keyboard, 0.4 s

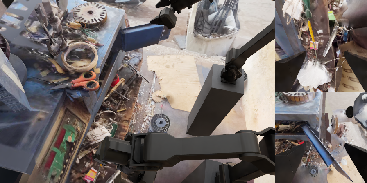R 68 516 657, -74 64 21, 26 -1 97, 86. L -64 695 144, -43 90 2, 83 41 -39, 86. Camera 792, 0 85 53, 100 0 0

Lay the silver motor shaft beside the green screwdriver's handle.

L> d3 f18 s6 k5 e10 l2
